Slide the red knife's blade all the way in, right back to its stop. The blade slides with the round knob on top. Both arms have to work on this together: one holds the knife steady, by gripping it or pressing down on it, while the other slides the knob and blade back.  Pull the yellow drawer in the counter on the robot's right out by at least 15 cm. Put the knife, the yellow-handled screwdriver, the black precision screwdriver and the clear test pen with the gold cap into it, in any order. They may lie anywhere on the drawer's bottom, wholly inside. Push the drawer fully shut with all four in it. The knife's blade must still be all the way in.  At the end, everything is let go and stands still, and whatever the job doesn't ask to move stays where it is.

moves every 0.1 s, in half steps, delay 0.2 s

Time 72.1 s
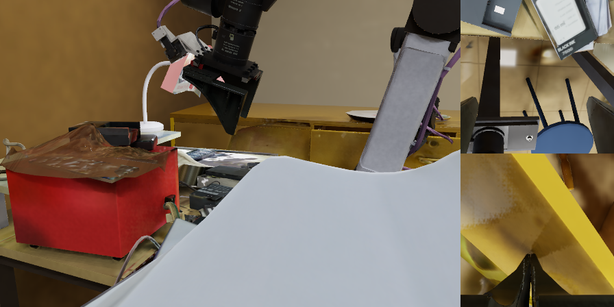C514 R653579576504544590572437528000 L499528407473593524527483595086

R534498573498512498500
R526498554498512498500
R523498544498510498500
R520498538498510498500
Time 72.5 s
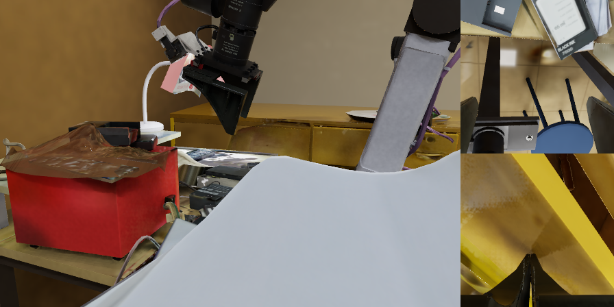C514 R657579589504544590572437528000 L499528407473593524527483595086

R520498538500510498500
R520500538500510498500
R520500536498508496500
R517500524498508496500
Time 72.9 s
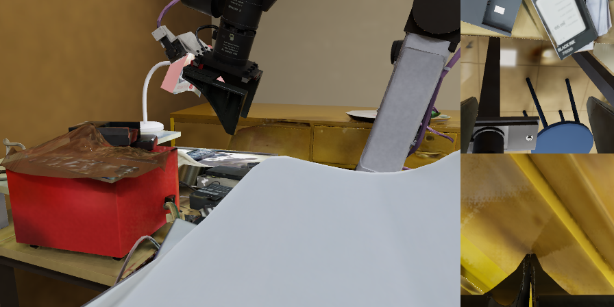C514 R659579595504544590572437528000 L499528407473593524527483595086

R514498517500508496500
R512494517502508496500
R512492517501508494500
R512492517501508494500
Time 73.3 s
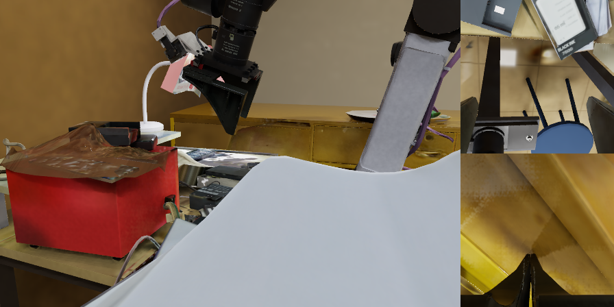C514 R660580596504546589573438528000 L499528407473593524527483595086

R512492517501508494500
R512492517501508494500
R512492517501508494500
R506492501501508494500
R501492488501508494500
R485484455499508494540
R470476423494506497540
R454438404484506498540
R452398408477506494540
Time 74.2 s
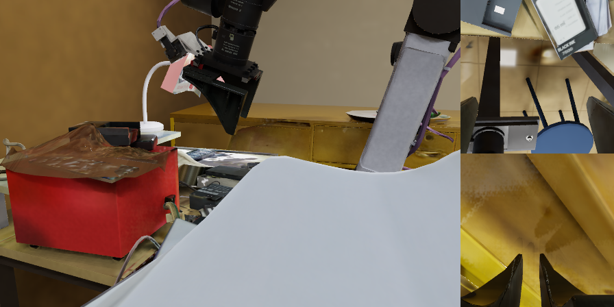C514 R657581591505547588574439528039 L499528407473593524527483595086

R459378420479508488540
R466382429480508486522
R468422443481506488506
R475452456483506490500
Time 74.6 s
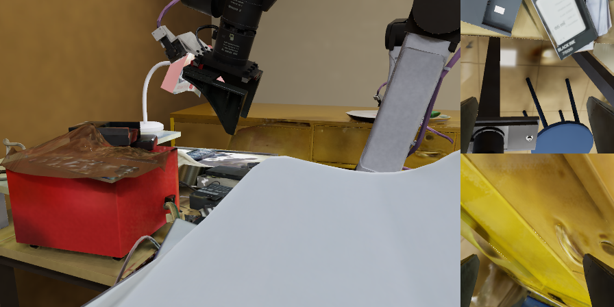C514 R649562576506559581575444536085 L499528407473593524527483595086

R491474475489504491500
R499480488495504492500
R504480496499504492500
R502478498501504492500
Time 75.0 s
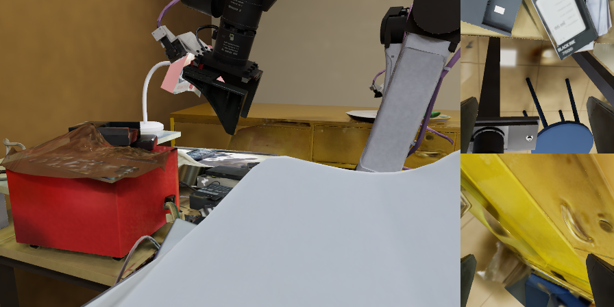C514 R646560572507564577575446539086 L499528407473593524527483595086

R502478498501504492500
R502478498501502492500
R500482498
R500492498
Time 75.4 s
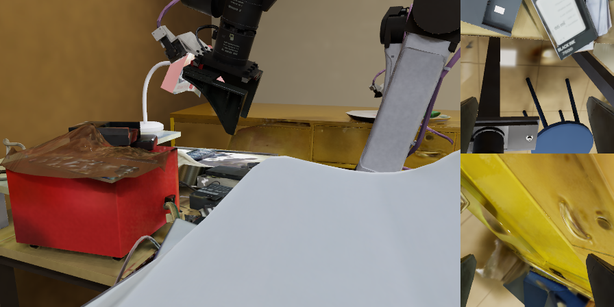C514 R647558572509563577574444538086 L499528407473593524527483595086

hold
hold
hold
hold
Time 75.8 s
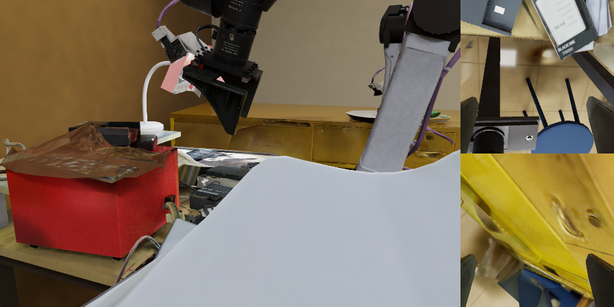C514 R647557572510563577573443537086 L499528407473593524527483595086

hold
hold
hold
hold
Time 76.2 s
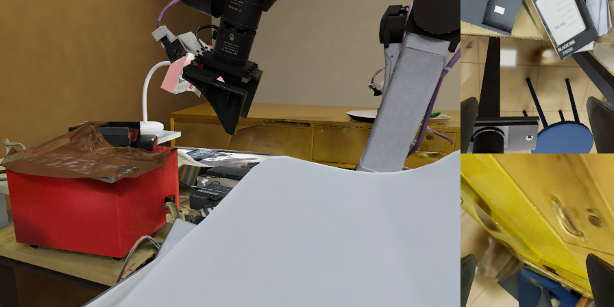C514 R647557572511563577573442537086 L499528407473593524527483595086

hold
hold
hold
hold
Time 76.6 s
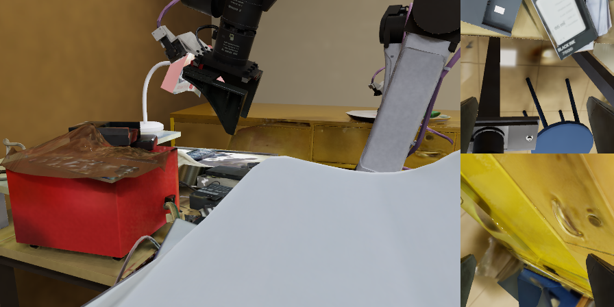C514 R647557572511563577573442537086 L499528407473593524527483595086

hold
hold
hold
hold
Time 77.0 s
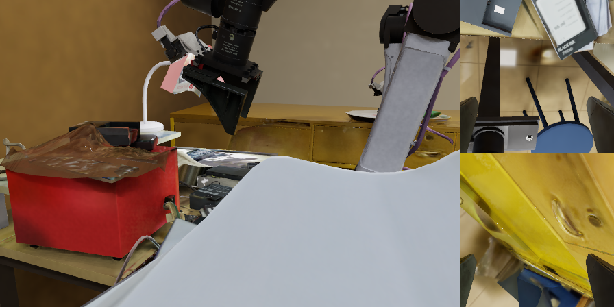C514 R647557572511563577573442537086 L499528407473593524527483595086

done
